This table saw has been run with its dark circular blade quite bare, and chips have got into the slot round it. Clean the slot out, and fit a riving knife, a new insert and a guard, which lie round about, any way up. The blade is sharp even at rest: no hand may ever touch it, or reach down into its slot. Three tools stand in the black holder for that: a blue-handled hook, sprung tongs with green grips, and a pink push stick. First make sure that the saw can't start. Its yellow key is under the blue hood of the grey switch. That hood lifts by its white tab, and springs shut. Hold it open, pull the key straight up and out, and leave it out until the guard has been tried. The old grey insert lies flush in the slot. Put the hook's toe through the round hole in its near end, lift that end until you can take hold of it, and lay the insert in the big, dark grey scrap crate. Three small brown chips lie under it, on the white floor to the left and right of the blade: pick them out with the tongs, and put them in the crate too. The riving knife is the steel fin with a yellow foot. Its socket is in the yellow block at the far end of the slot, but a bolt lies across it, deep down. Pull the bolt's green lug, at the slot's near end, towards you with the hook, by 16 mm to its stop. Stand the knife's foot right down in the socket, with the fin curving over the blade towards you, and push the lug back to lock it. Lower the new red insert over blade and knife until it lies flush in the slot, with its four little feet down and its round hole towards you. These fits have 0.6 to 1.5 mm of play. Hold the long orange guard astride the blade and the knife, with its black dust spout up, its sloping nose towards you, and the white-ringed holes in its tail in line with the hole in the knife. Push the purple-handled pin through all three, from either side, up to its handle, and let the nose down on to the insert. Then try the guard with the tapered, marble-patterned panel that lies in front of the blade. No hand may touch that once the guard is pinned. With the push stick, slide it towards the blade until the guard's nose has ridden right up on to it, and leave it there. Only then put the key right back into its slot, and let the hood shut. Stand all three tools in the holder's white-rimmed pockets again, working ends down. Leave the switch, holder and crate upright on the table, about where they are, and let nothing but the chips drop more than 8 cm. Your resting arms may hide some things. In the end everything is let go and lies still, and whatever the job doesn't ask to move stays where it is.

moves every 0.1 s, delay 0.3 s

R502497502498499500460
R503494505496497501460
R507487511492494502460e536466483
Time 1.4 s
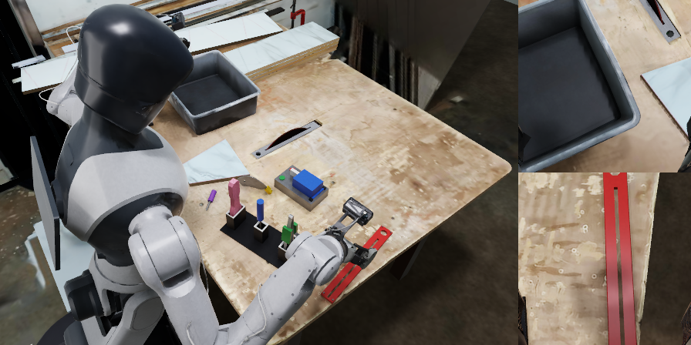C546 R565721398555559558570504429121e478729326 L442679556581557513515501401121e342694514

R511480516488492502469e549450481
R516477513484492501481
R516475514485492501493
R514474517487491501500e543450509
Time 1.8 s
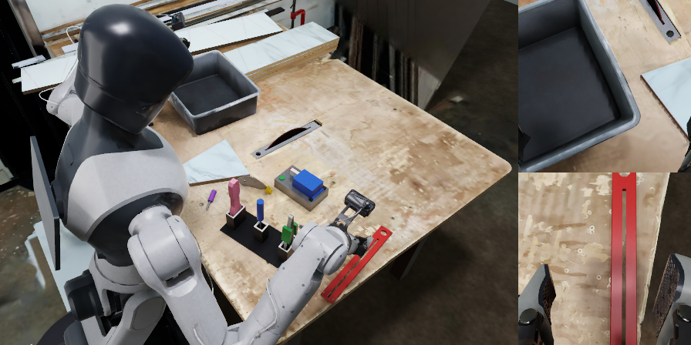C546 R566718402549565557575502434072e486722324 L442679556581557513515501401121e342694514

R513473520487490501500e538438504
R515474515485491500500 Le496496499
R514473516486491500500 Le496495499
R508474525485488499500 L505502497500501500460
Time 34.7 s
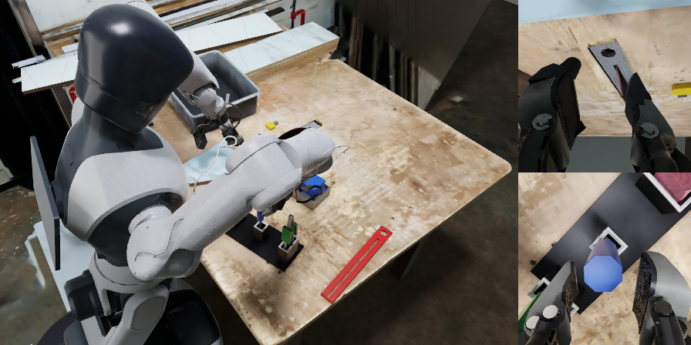C546 R500722424449586493487500599044e501623370 L479738516536593507469505595031e427610481

R495507499e491494513
R498507497
R497506498
R497503499499500500460
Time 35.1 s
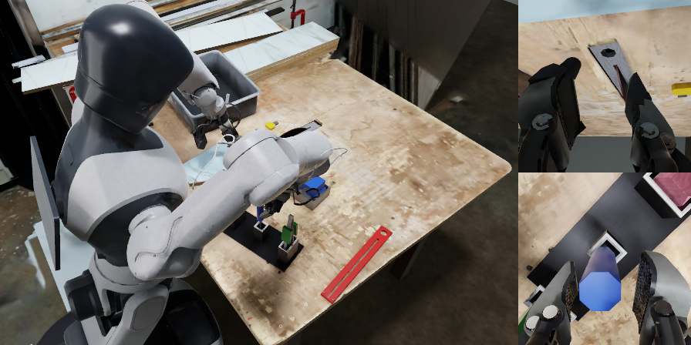C546 R499724424449586493487500599044e500622372 L479738516536593507469505595031e427610481

R498502499499500500460e497498504
R499501499500500500471
R500501499500500500480
R500501499500500500480
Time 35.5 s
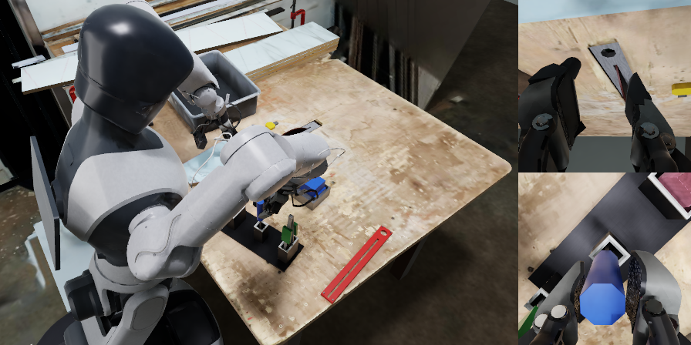C546 R498726424450586492487501599026e499621374 L479738516536593507469505595031e427610481

R500501499500500500480
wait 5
R499494499
R499487499
R500471500
R501458501
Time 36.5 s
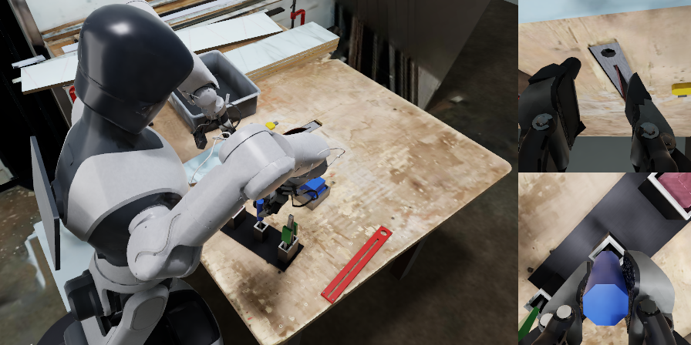C546 R498725424450586493487501599021e498620374 L479738516536593507469505595031e427610481

R502457503e478483497
R502462503e479485500
R503475510500503499490
R503485519501506499490
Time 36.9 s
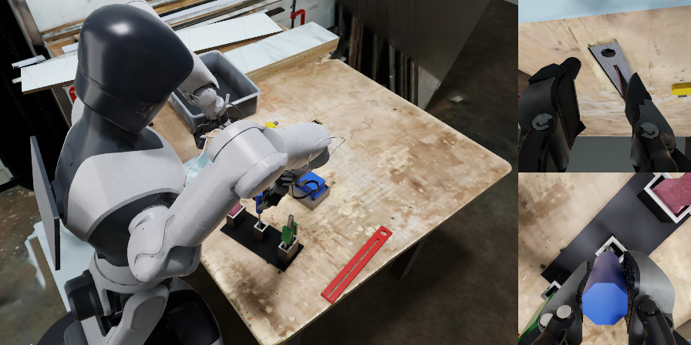C546 R498711423449586492487501599021e493616372 L479738516536593507469505595031e427610481

R501491535503511499490
R502493547504515499490
R502496559505517499490
R502499567506520499490e490505535
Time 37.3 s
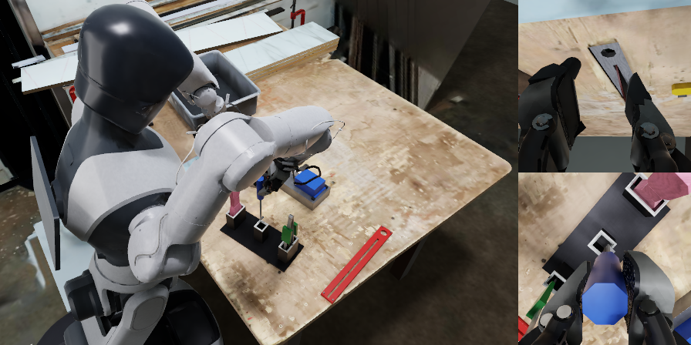C546 R498704429449586497494500600021e489613374 L479738516536593507469505595031e427610481

R501506569507520500490e485505541
R503514566507519498490
R501520562507519499490
R500522559507520500490
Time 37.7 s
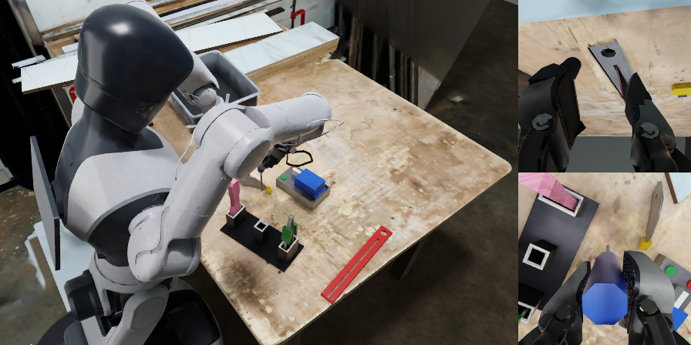C546 R499703455452585520522491597021e487615384 L479738516536593507469505595031e427610481

R499521553504522500490
R497518547501524501490e492511521
R496514542498524502490e496509514
R493507540499524505490
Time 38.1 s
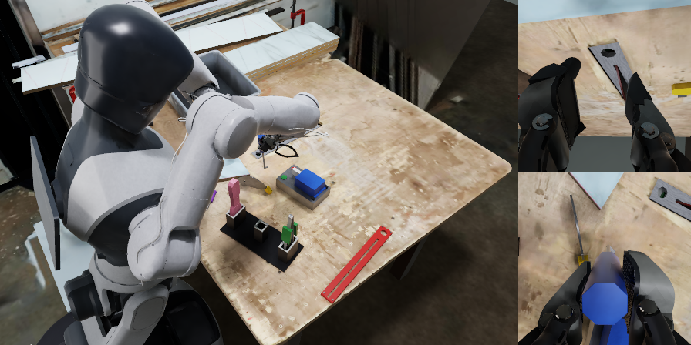C546 R500710481462582543552480583021e481619398 L479738516536593507469505595031e427610481

R494505537498524504490
R495507533497524503490e495508511
R496505532497524503490e508509505
R490501533498525507490
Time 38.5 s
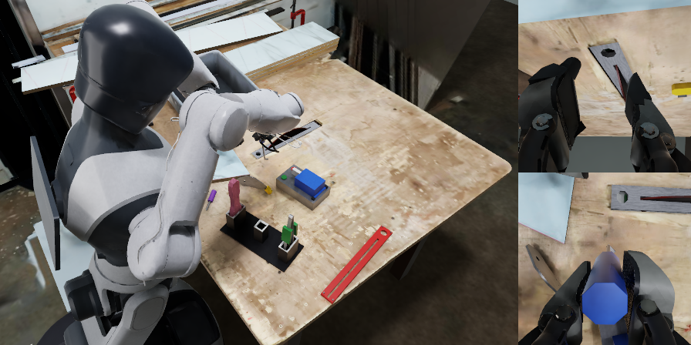C546 R500715499477581554581485557021e476623406 L479738516536593507469505595031e427610481

R491500533498525506490
R491502533497524505490e510520512
R492504531497522505490e516525512
R490502531499521507490
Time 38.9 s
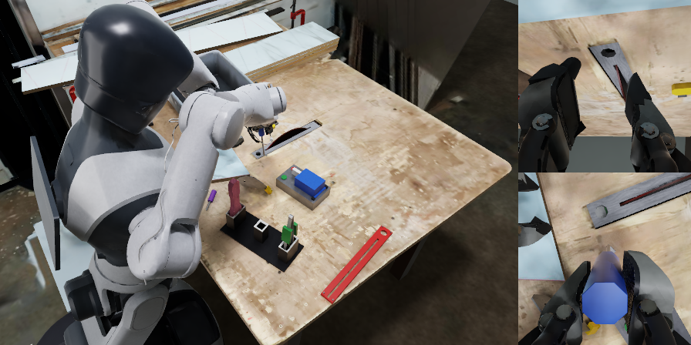C546 R501717511494583555597492522021e476628411 L479738516536593507469505595031e427610481

R493508523500514505490
R492515516501507503490
R496517507500504502490
R496513504
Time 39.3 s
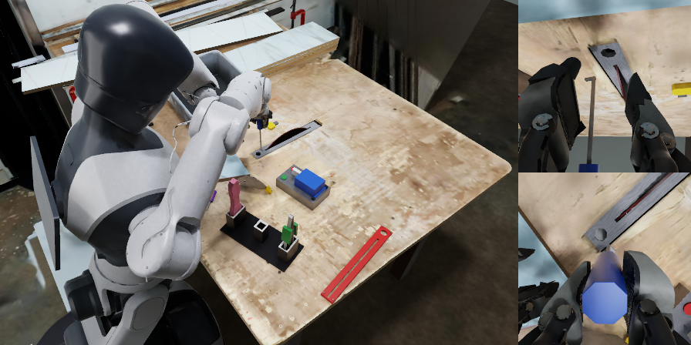C546 R500719522507586550599498489021e478636416 L479738516536593507469505595031e427610481

R498506503e511508499
R499500503e509505498
R498497503
R500497502
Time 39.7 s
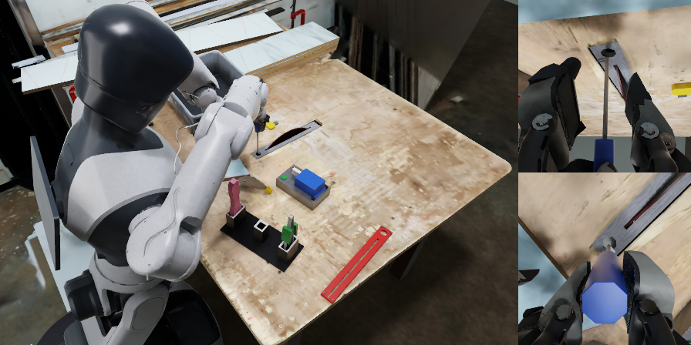C546 R498725524508587549599500484021e480642419 L479738516536593507469505595031e427610481

R500497502
R500498502
R499498502
R499498502
R499498502
R500498502
R500498502
R500498502
R500498502
R500500502502499500490
R500502502
R500502501
Re507504498
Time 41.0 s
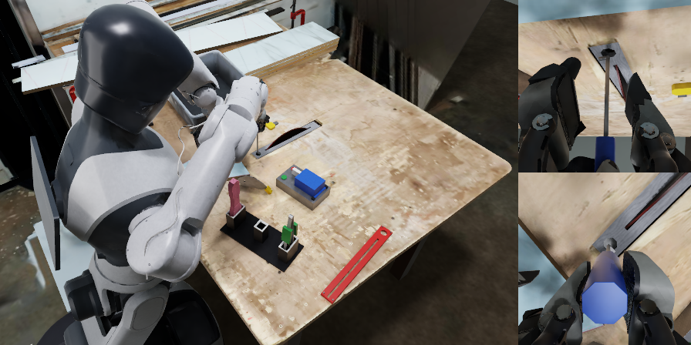C546 R498725524507586550599501484021e482643418 L479737516536593507469505595031e427610481

Re507503498
R499499502
hold
hold
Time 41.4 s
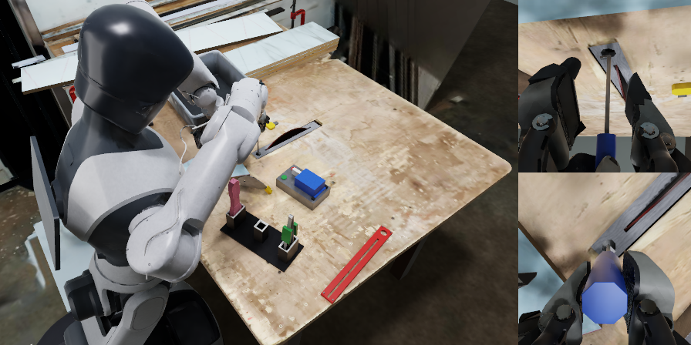C546 R498726524507586551599500485021e484644418 L479737516536593507469505595031e427610481

R501498501
R501498501
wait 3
R500504501
R500508501
R500511500
R500512500e513512498
R500508500e512510497
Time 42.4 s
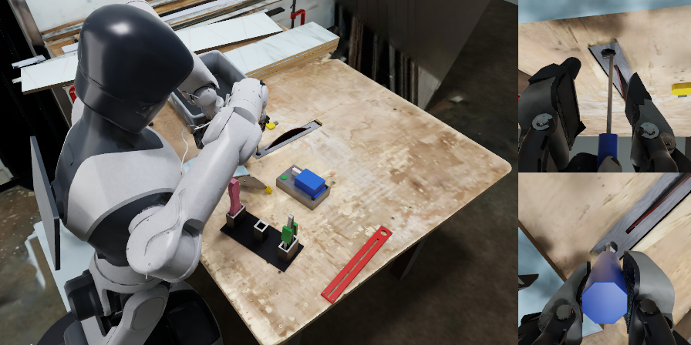C546 R498727525507586551599501485021e485645418 L479737516536593507469505595031e427610481

R498503500
R502500497 L492492509496497499500
R504500494 L484485519492495497500
R505500493 L481481527492493497500
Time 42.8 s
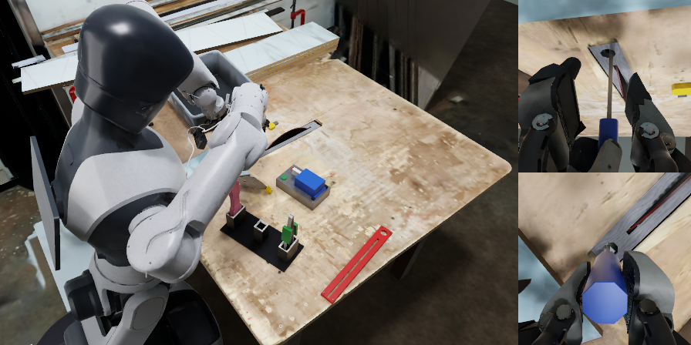C546 R498730525507586551599501485021e487648417 L479737516536593507469505595031e427610482

R503499496e512503493 L490486524489491497500
R501500498e511506494 L502488521486489495500
R497495499501500501490 L509493518485489494500
R498490499 L512497515485489495500
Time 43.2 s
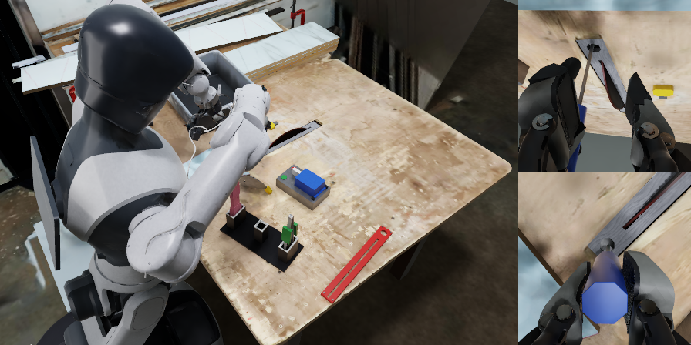C546 R500730523508586551599500485021e489647416 L473732522539592498463517591031e420608488

R499481500502500499490 L514499513485489495500
R499477500502500498490e506494492 L515498512485490495500
R500470501502500498490e506493491 L515498511485490495500
R499466502502500499490 L516497511485489495500
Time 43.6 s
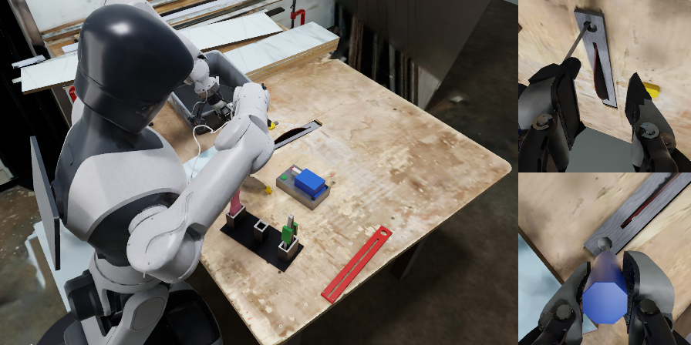C546 R500727522508585552599500485021e492647414 L477730528547587485451539578031e415611500

R503463503502500497490 L514497510486490495500e486517526
R504461505503500496490 L514497510486490495500e486517524
R504473504503500498490e502497496 L510498507491493497500
R505474505502500498490e503501497 L509498507491493497500
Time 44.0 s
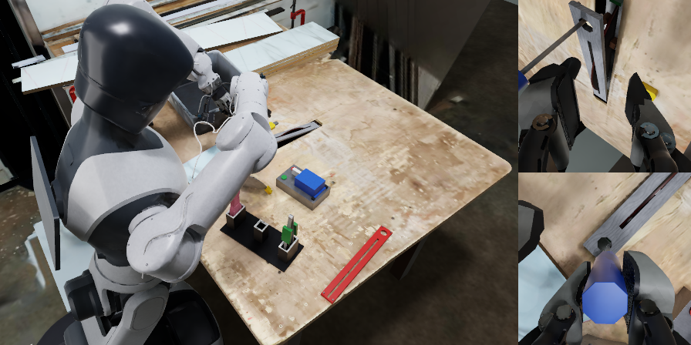C546 R500716522510584554599497485021e493644411 L483728532556579475444558559031e411617511

R507471506502500498490 L512496507488491496500
R505475506 L508498507491494497500
R506475507502500498490 L509498506491494497500
R509471509502500497490 L512497508488491497500
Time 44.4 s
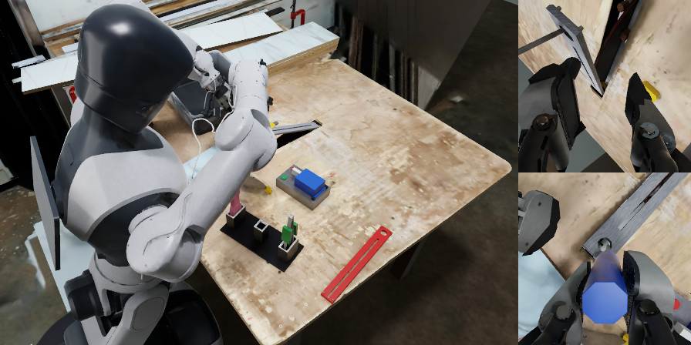C546 R502704524514582556599494485021e492641410 L487727535563571469442570541031e407623518

R508475508502500497490 L509498507491493498500
R503489503e502505501 L511498506491493496500
R499499501e505507500 L515497506487491495500
R497502501 L516499507485490495500
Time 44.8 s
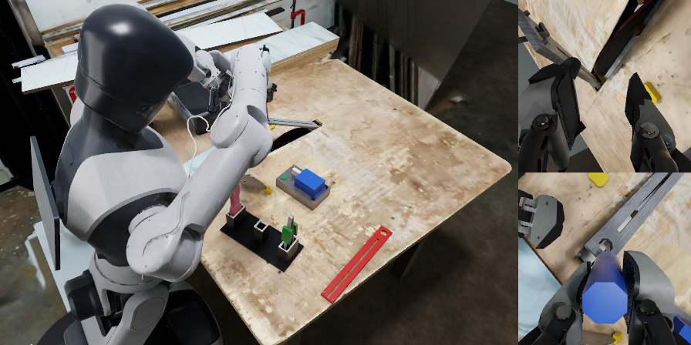C546 R506693527516580558598491484021e490639411 L491726538570564467441577524031e404628523

L518499506485489494500
L518500505486490495500
L515501503488493496500
L513500502491494496500
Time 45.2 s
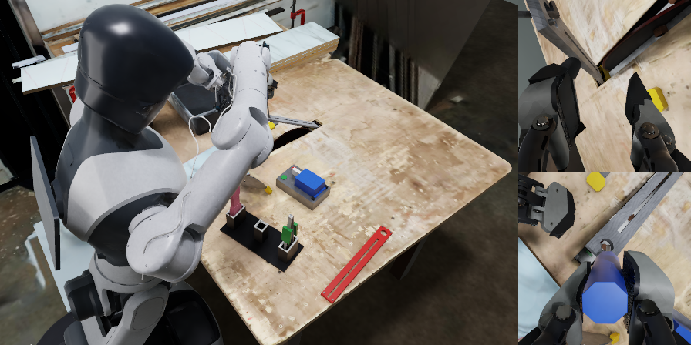C546 R506691527517579558598491485021e491641411 L498725541580550466446584498031e403635527

L507501501495496498500
L506500501496497499500
L507500502495497498500
L507500502495497498500e498510504
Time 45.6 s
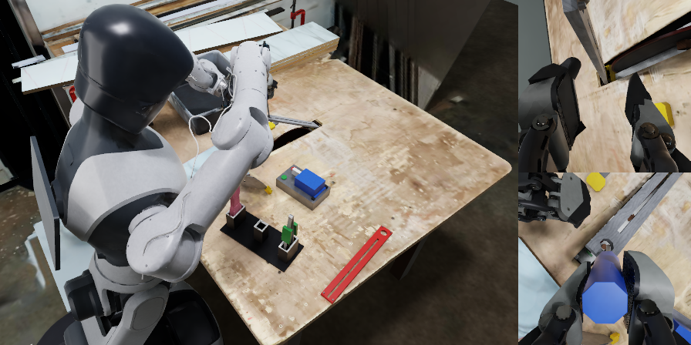C546 R506691527517579558598491485021e491641411 L503725541585542467451586483031e403641530

Re504505500 L505501502496497498500
Re505505500 L506499502496497498500
R498501500 L506500501496497499500
L506500501496497499500
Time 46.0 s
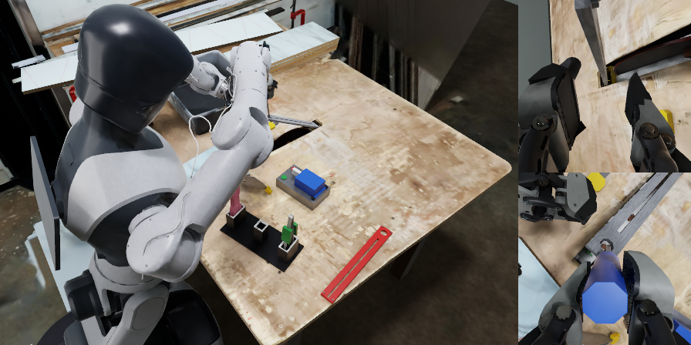C546 R506691527517579558598490485021e491641411 L505725542587538468454585475031e403643531

L503500501
hold
hold
hold
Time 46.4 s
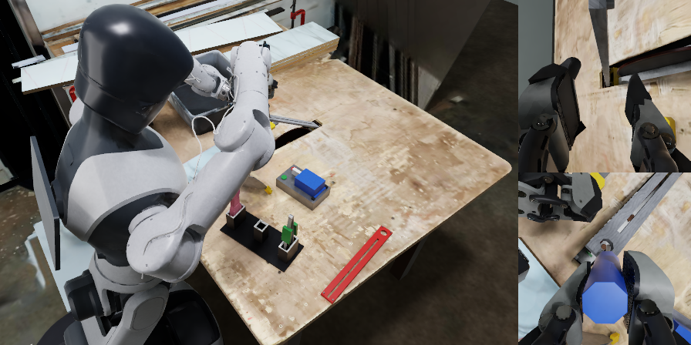C546 R506691527517579558598491485021e492642411 L507725542589534470457585469031e403645532

L510503496499501499500
L517506493
L518507490499502500500
L515506492
L510504494499502500500
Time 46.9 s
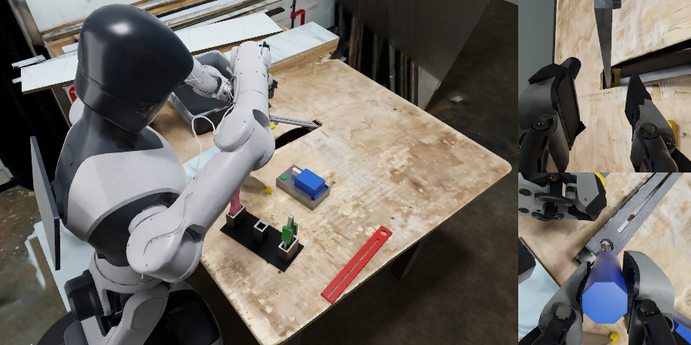C546 R506691527517579558598491485021e492642411 L509725542589533469458585468031e404647532

L508503496
L507503497
L507503496
L506503497
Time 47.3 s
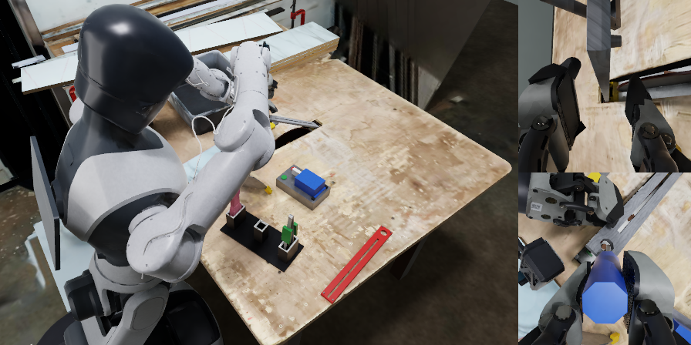C546 R506691527517579558598491485021e492642411 L515727539589533467457584468031e409649532

L506502498
L505502498
L505502498
L505502498
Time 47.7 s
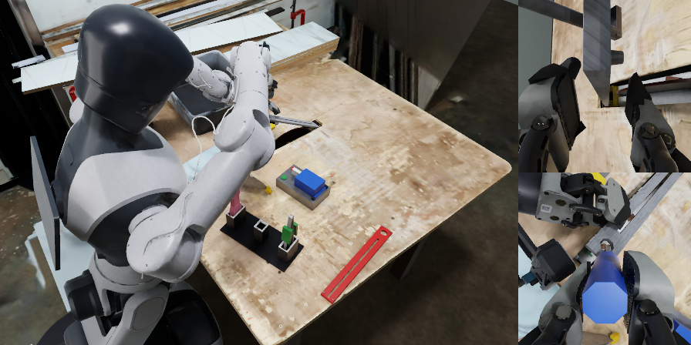C546 R506691527517579558598491485021e492642411 L517728538588533467457584468031e411651531

L503501498500500500470
L501500499500500500470
L500500499500500500483
L500500499500500500493
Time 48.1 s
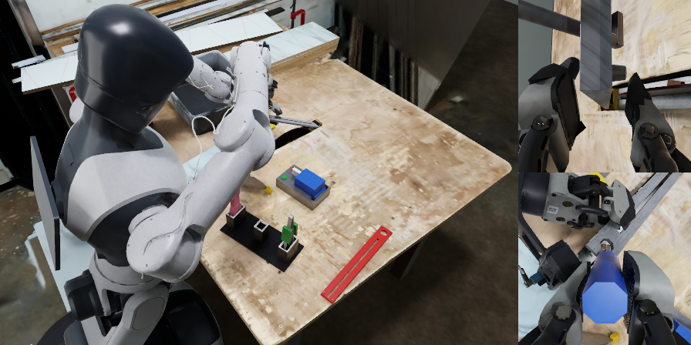C546 R506691527517579558598491485021e492642411 L519729538588533467457584468025e413651531

L500500499500500500493
L500500499500500500493
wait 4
R499499499 L499499499502501499493
R497499498 L498499499503501498493
R496500497 L497498498503501498493
R495500497 L496498497504501498493
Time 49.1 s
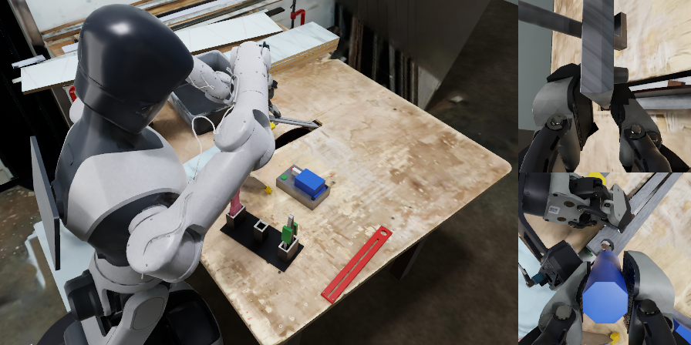C546 R506692527517580558598491485021e492642411 L519729537589533467457585468009e413651531

R498499495503500502490 L499495499507502496493
R502499494505500504490 L502494500510503495493
R506500491506501505490 L503493501513504493493
R506501491507502505490 L503492499514505493493
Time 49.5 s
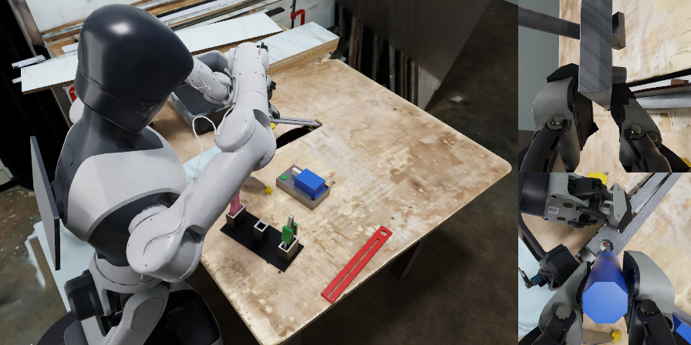C546 R504692526517579559598491485021e493641409 L518728537589531468460588474009e412650531

R503501494504501504490e516508487 L502496499508503496493
R503501495503500504490e514509489 L502496499507502496493
R502502495504500504490 L502496499509502496493
R503502494504501503490 L502496499508503496493
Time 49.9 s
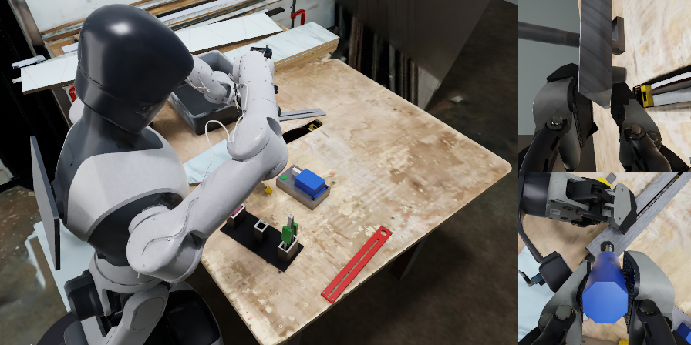C546 R506691524513574565598497483021e500641403 L519725537590528468468594492009e413649530

R502501496503500503490 L501496499506503497493
R501502496503500503490 L501497500506502497493
R502502496504501503490 L502496500508502496493
R501502495504500503490 L502496499508502496493
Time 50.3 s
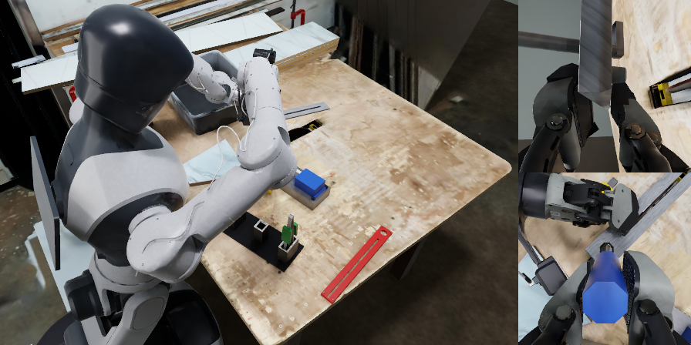C546 R507691522511571569598502482021e504644399 L520723536591526468473596503009e414648529

R500502496502500502490 L501498499504501498493e497501502
R500502498 Le495502503
hold
hold
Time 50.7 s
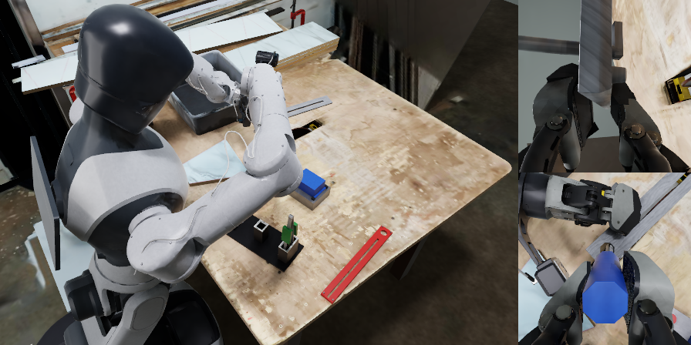C546 R508691521509568573598506482021e507645395 L520722536591525468478597513009e415647529

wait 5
R498499501
R497497503
R498498502
hold
hold
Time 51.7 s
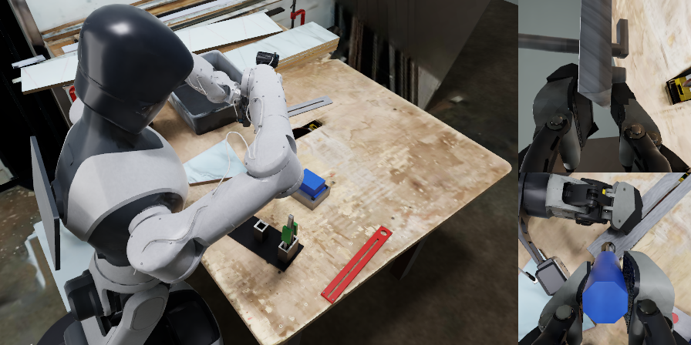C546 R507692521509568573598507482021e508646395 L520721536592525468479597513009e414647529

hold
R500494499
R501490497
R501482496
R502477494 Le494503504
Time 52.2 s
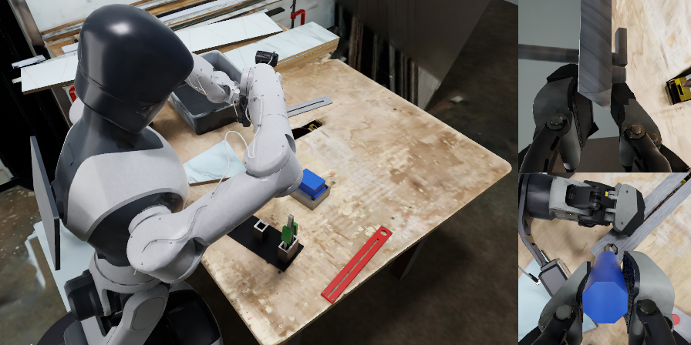C546 R507691521508568573598507482021e507645395 L520721536592525468479597513009e414647529

R508480486 Le493504504
R515487478
R516504479498498499490
R513515483495495498490e509509490
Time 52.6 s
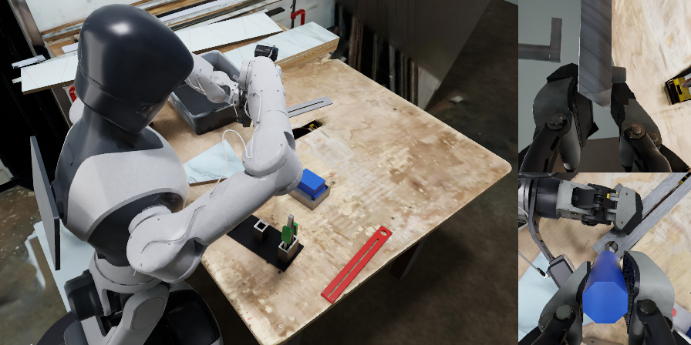C546 R507684518508568573598507482021e507643392 L520722536592525468478597513009e413648530

R505525495493493498490e504513505 L493492510
R497527506493492500490 L485483520
R494529511492492499490 L482477528
R497519507495496499490 L490485518e483499504
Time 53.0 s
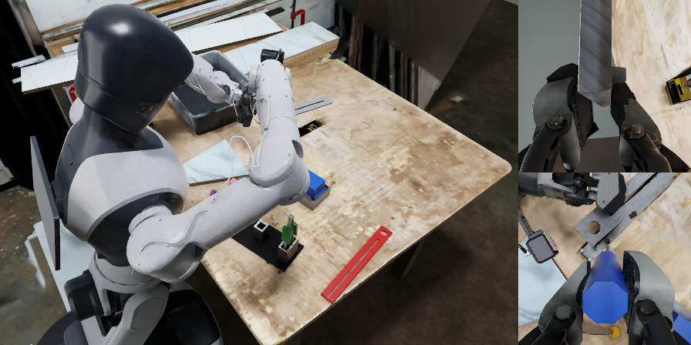C546 R512687512506571570599504487021e510643388 L520721537591525468478597513009e412648530

R496519507495496499490 L489487517e482498504
R495523509493493498490 L483484520500498500493
R494530511492492498490 L479481528501496500493
R496519508495495499490 L487487516
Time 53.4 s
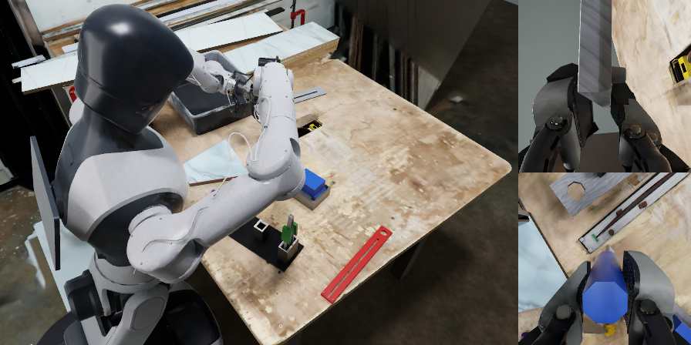C546 R510696515500577564600503496021e508647395 L514715544591525468478597513009e404646532

R497518507497497499490 L484493513501496500493
R496521508497497499490 L476495517502493501493
R494528509495496499490 L470494522502491501493
R496517505497497499490e495514512 L483494512501495501493
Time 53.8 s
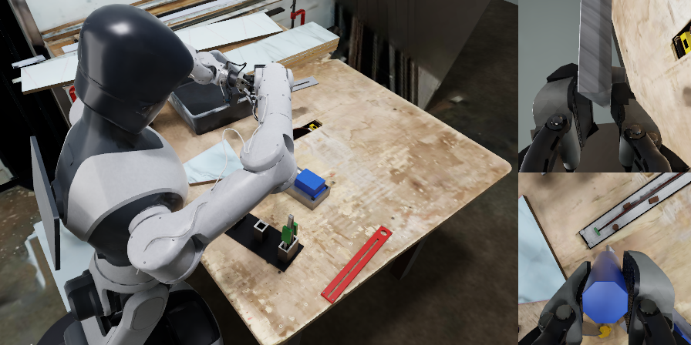C546 R508704518496582558600501505021e505650402 L507710552592526472477597513009e397644533

R497515505e498514508 L482497510501493501493
R495518507499499500490 L473500513502490501493
R495523507 L467502516501489502493
R494523508 L469500516502489502493
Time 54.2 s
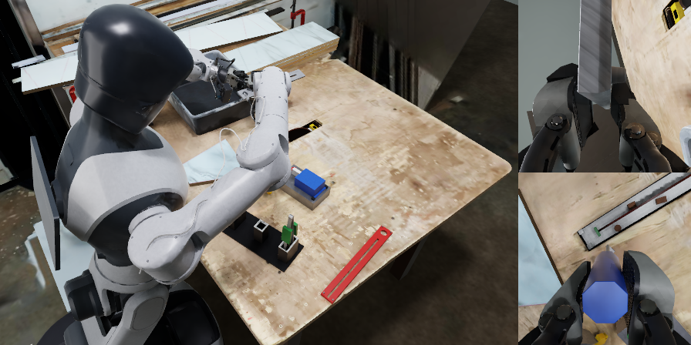C546 R506712521495584554600500510021e502655408 L497708560595528484474596513009e387640532

R495523507 L469499516502488502493e471492491
R495523507 L469500514502488502493e474492491
R497514504 L469499514502488501493
R499506501 L469499515502489501493
